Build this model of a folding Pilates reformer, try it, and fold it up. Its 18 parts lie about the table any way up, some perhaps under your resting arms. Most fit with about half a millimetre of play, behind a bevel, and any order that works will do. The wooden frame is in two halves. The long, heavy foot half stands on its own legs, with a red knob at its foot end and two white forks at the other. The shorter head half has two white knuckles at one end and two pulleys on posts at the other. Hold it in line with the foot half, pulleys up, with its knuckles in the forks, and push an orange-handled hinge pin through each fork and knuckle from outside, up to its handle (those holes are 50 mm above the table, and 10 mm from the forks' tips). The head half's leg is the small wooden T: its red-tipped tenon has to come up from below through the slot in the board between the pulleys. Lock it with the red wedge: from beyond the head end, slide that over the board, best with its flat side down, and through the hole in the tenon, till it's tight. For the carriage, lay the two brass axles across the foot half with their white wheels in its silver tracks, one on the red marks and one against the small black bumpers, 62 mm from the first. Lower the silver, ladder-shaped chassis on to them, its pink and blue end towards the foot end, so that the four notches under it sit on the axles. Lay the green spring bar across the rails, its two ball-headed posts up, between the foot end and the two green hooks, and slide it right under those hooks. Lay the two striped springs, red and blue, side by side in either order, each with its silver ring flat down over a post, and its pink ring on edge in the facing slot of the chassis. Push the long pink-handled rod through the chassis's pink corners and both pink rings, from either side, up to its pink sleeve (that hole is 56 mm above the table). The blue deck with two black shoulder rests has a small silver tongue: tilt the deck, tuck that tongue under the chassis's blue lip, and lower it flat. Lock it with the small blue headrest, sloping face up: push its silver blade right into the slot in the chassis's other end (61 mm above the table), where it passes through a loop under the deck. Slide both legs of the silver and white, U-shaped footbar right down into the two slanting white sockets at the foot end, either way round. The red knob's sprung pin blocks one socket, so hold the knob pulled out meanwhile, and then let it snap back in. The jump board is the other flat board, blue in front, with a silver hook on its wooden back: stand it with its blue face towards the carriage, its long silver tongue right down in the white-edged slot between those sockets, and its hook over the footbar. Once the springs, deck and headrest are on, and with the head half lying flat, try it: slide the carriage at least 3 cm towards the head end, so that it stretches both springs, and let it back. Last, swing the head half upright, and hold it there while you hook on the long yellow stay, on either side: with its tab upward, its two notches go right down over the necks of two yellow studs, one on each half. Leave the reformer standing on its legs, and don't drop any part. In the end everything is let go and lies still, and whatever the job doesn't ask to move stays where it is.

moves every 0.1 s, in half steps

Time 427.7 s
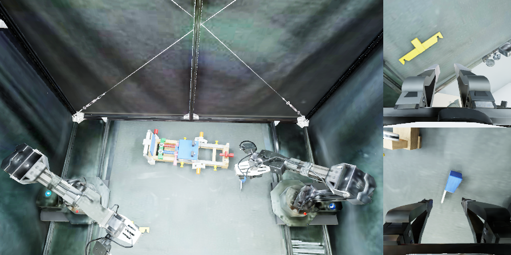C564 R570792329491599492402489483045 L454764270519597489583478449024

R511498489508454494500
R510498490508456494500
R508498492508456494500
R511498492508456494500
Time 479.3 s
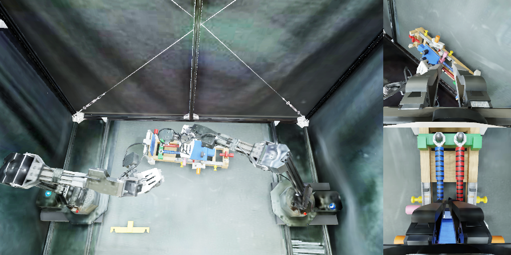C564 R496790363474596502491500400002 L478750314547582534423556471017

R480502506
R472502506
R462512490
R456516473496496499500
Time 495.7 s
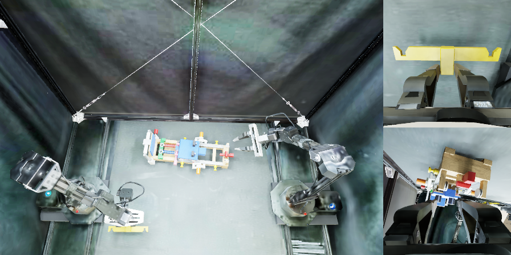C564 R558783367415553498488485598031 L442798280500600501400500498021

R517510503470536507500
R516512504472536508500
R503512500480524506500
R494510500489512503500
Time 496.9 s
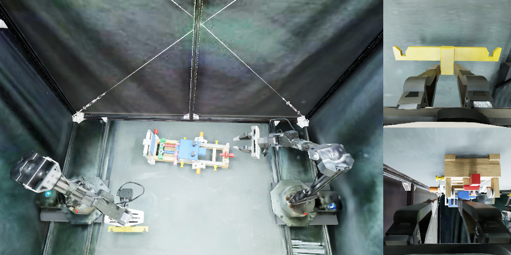C564 R558786370414550509510500599031 L442798280500600501400500498021

R493504490
R494504492
R497502494
R499500496
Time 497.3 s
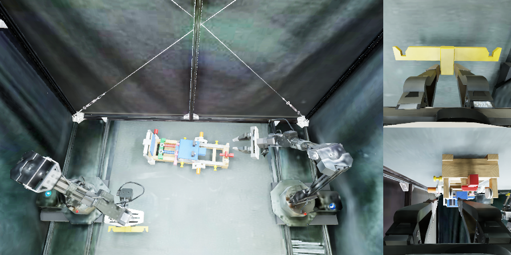C564 R557787369414550508509500600031 L442798280500600501400500498021

R500502494
hold
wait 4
R490506501
R480510503499502501500
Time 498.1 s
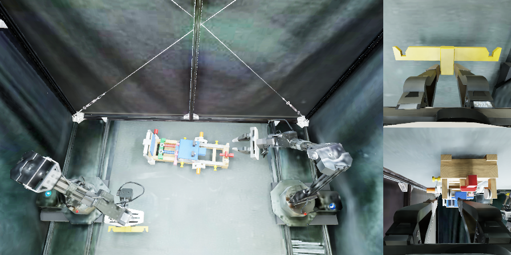C564 R556788368414550507509501600031 L442798280500600501400500498021

R476514504
R479510507
R484506510
R484504513
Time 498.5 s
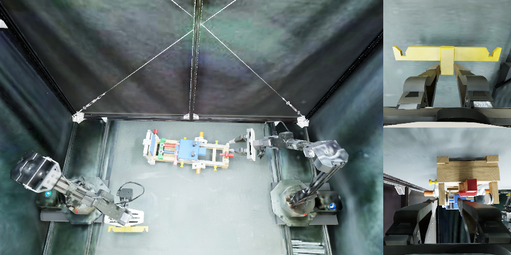C564 R553790368414550507509502600031 L442798280500600501400500498021

R484502513
R486504511
R489502511
R489500511
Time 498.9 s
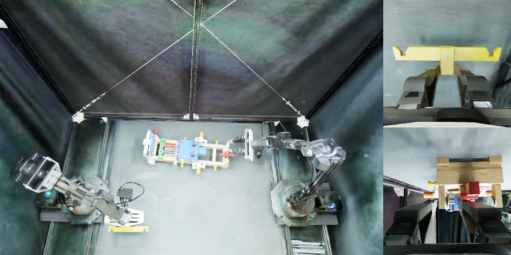C564 R551791368414550507509502600031 L442798280500600501400500498021

R492498511
R496498510
R497496508
R499496510
R499496510
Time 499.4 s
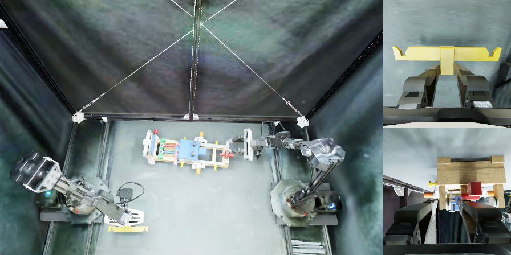C564 R550791368414550507510502600031 L442798280500600501400500498021

R497498506
R499498504503500500475
R500500503503500500475
R500498500501500501487
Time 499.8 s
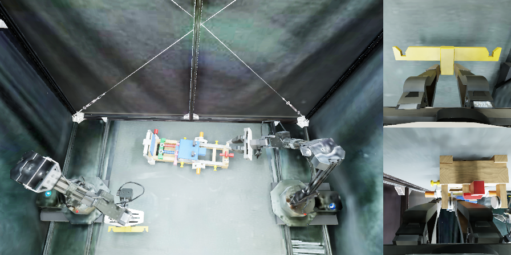C564 R550791369414550508510501600017 L442798280500600501400500498021

R500500500500500500491
R500500500500500500491
R500500500500500500491
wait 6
R500494500500500497490
R499486501500500494490
R496478499499500487490
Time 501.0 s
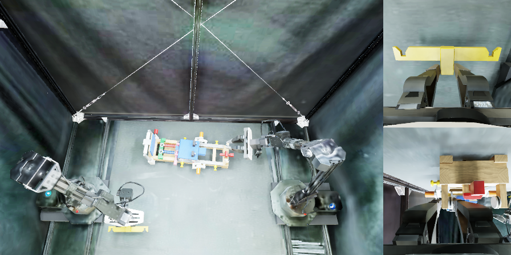C564 R550790369415552507509501600017 L442798280500600501400500498021

R494472500499500484490
R490466501500500480490
R489460503501500479490
R480448503500500475490
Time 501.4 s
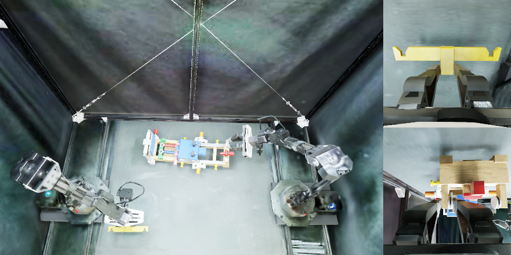C564 R549786369423563506510502599017 L442798280500600501400500498021

R472440503500498469490
R465436504500498466490
R459434504501498467490
R450438504504498467490
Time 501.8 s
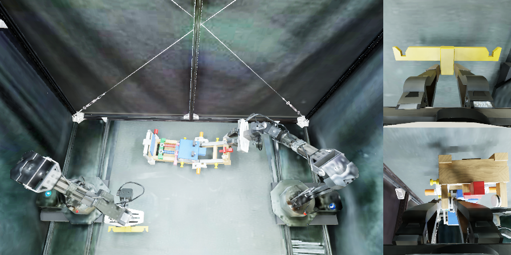C564 R545778370438579504511503599017 L442798280500600501400500498021

R446440506504496467490
R441444506504496467490
R441452506501498467490
R438462506500498466490
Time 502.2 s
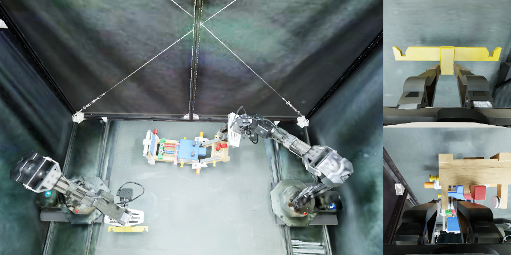C564 R536770370457590503510502599017 L442798280500600501400500498021

R435466506500498466490
R434472504500498466490
R432478506500500466490
R456488504500500477490
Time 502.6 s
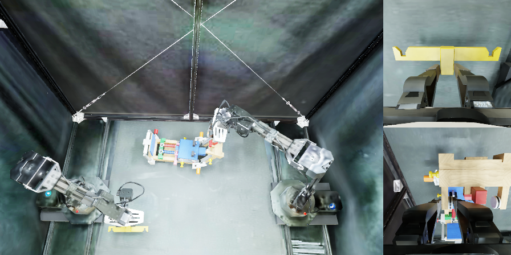C564 R526765371476597502509501600017 L442798280500600501400500498021

R462492504500500480490
R460494506499502482490
R458496506500502480490
R470496504501502487490
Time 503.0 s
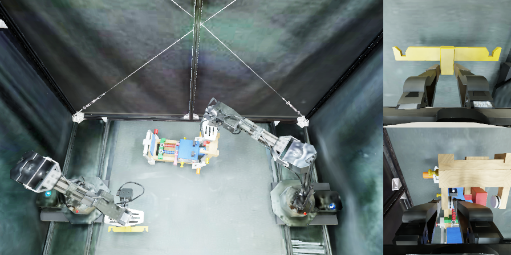C564 R520764372488599500509501600017 L442798280500600501400500498021

R476496501501500490490
R480500503501502490490
R479502501501502490490
R480500500501500493490
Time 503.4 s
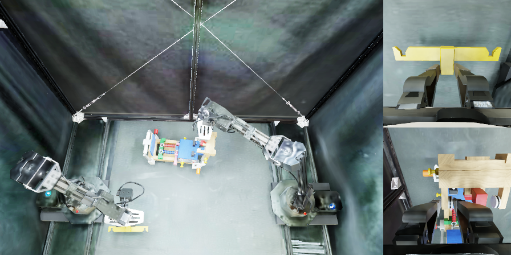C564 R517765372494600500509501600017 L442798280500600501400500498021

R482500501501500493490
R482500501500502492490
R482502501500502492490
R487500501
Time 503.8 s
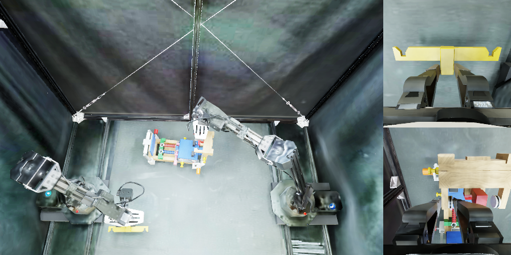C564 R515765372499600499509501600017 L442798280500600501400500498021

R493498501
R497498500
hold
hold
hold
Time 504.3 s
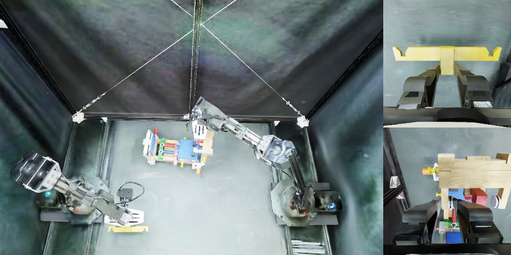C564 R514765372500600499509501600017 L442798280500600501400500498021

hold
hold
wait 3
L524496482492502492490
L550492462480504483490
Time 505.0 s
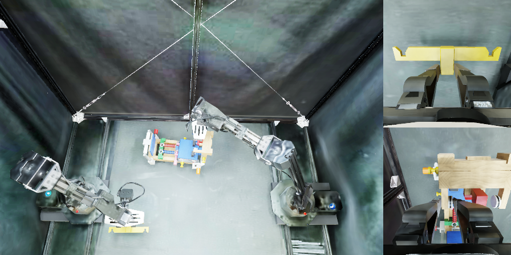C564 R514765372500600500510500600017 L444798279502600498400502499021

L547492465483504486490
L555488465482504482490
L564484459480504477490
L564482462480504477490
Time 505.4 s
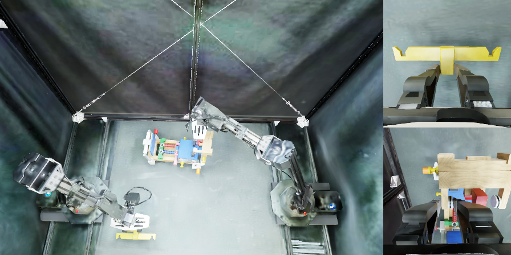C564 R514765372500600500510500600017 L453797272513598486401513501021

L568478463483502475490
L575474465483502472490
L572474468484502473490
L575472473484500473490
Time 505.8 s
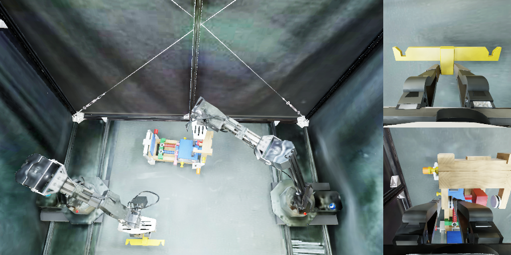C564 R514765372500600500510500600017 L465793266528593476404529501021

L581466476486500469490
L576466480487500470490
L581466485489496469490
L585466489490494467490
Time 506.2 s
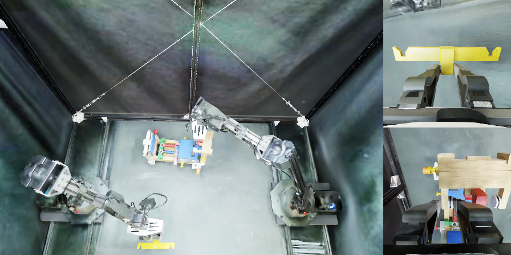C564 R514765372500600500510500600017 L476789263541586471410543499021

L581466490492494469490
L582464497494494469490
L588460503497492466490
L581462507497492469490
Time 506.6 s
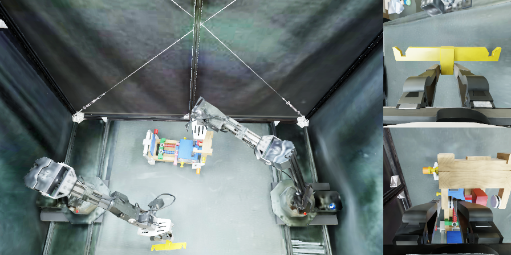C564 R514765372499600500510500600017 L489785263556577470418558495021

L579462514499490467490
L582460520500488466490
L575462521500486469490
L576458528504484467490
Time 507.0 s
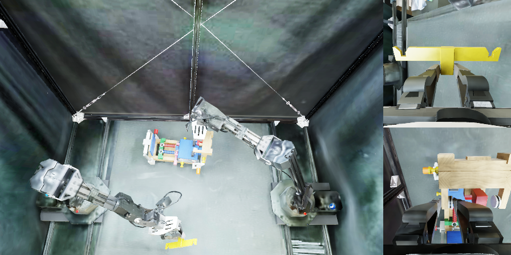C564 R514765372499600500510500600017 L501781265570567475430571490021

L578458535507484467490
L568458534507486470490
L565458542510484470490
L566458547513482470490
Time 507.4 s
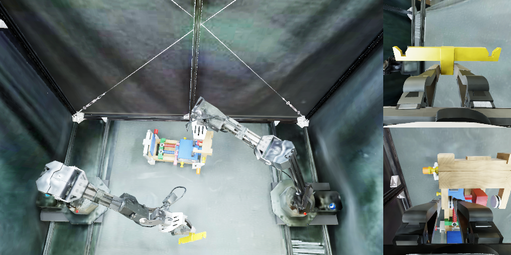C564 R514765372499600500510500600017 L512777271582556485442581488021

L557462542511482475490
L554460551511480475490
L554460559514476475490
L545462551513480479490
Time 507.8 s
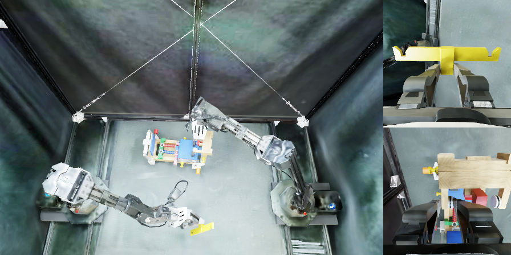C564 R514765372499600500510500600017 L521772281589545501456589489021

L541464558514478480490
L541464566518474479490
L534464557516478482490
L528466562517476483490
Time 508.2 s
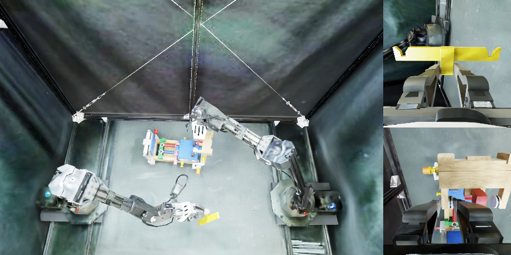C564 R514765372499600500510500600017 L525770289592537514463593492021

L527468572520472483490
L523468557517478486490
L517472562517476489490
L516470569520472489490
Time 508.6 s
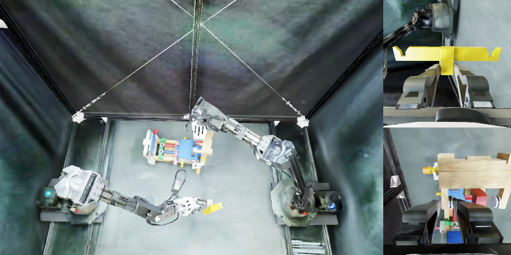C564 R514765372499600500510500600017 L528768299590530531469595497021

L510468586525464489490
L504470592527462490490
L496474586525462494490
L490476586525460497490
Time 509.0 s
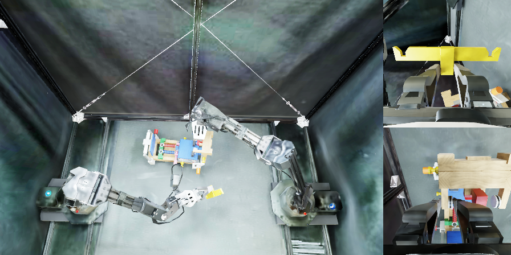C564 R514765372499600500510500600017 L528767314582522554471596505021

L482478581525460500490
L479480578525462503490
L473486572524462504490
L470490569524462507490
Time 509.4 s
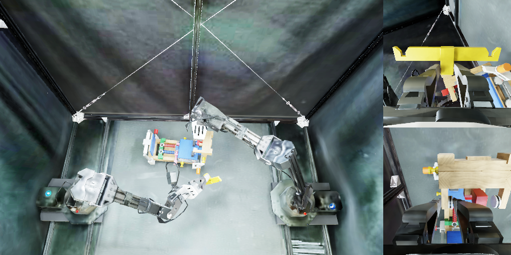C564 R514765372499600500510500600017 L524767327566515573465593512021

L466494565524462510490
L462496561523462511490
L456498558520462514490
L456500552518462516490
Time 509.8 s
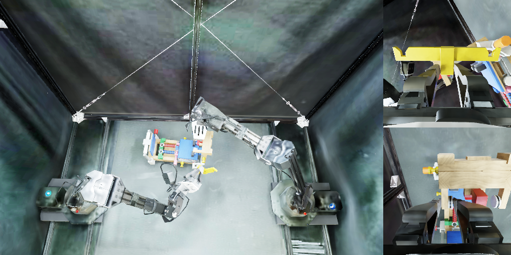C564 R514765372499600500510500600017 L517769337547511588454587514021

L452500548520462517490
L449500545518464518490
L449502540517464520490
L449500534517464520490
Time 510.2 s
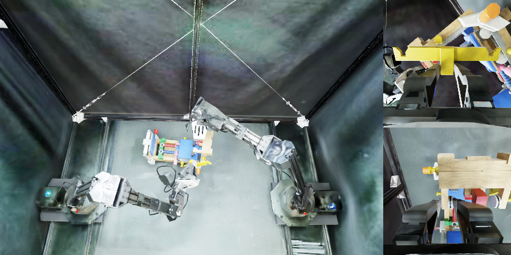C564 R514765372499600500510500600017 L508773344526506596440579512021

L466494523513476513490
L473502516508482511490
L477506514506484508490
L476508513506484508490
